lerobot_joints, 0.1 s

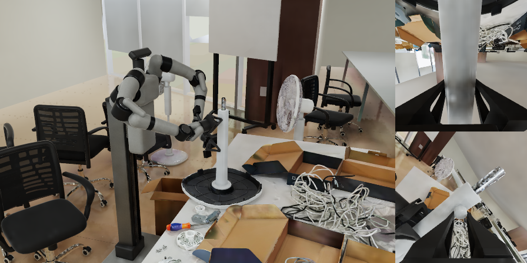R joints -46 64 -65 -113 6 -32 4, 438 -36 406, 44 90 -1, 60 -28 75, 25. L joints -65 34 -113 -97 -115 41 -42, 447 6 246, 87 -43 -24, 44 90 0, 51. Camera 914 -1655 968, -32 88 -34, 94 34 0
{"right_j1.pos": -46.0, "right_j2.pos": 64.5, "right_j3.pos": -64.7, "right_j4.pos": -112.6, "right_j5.pos": 5.7, "right_j6.pos": -31.8, "right_j7.pos": 3.8, "right_grip.pos": 27, "left_j1.pos": -65.3, "left_j2.pos": 34.1, "left_j3.pos": -113.5, "left_j4.pos": -97.1, "left_j5.pos": -115.0, "left_j6.pos": 41.2, "left_j7.pos": -42.3, "left_grip.pos": 57}

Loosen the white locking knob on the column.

{"right_j1.pos": -46.6, "right_j2.pos": 63.7, "right_j3.pos": -63.4, "right_j4.pos": -113.7, "right_j5.pos": -17.2, "right_j6.pos": -27.0, "right_j7.pos": 14.4, "right_grip.pos": 0, "left_j1.pos": -65.5, "left_j2.pos": 34.2, "left_j3.pos": -113.5, "left_j4.pos": -97.8, "left_j5.pos": -113.7, "left_j6.pos": 40.1, "left_j7.pos": -42.8, "left_grip.pos": 12}
